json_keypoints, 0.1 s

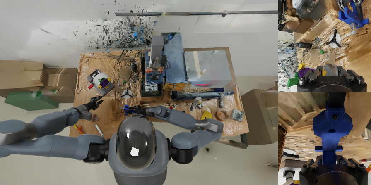R 311 89 29, 20 85 -49, -97 23 0, 34. L 365 267 180, 62 -44 -65, -66 16 -73, 33. Camera -16 -15 1283, 36 1 -93, -1 -100 -1
{"right": {"points": [286.5, -13.0, 88.1, 336.7, 82.5, 29.1, 284.3, 94.9, 29.1]}, "left": {"points": [290.9, 320.3, 258.1, 347.6, 271.3, 160.7, 382.4, 263.0, 199.4]}}

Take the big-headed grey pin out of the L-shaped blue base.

{"right": {"points": [286.5, -13.1, 88.0, 329.2, 84.2, 29.0, 291.9, 93.1, 29.1]}, "left": {"points": [291.8, 304.3, 260.0, 341.3, 257.8, 157.5, 379.3, 248.4, 194.3]}}
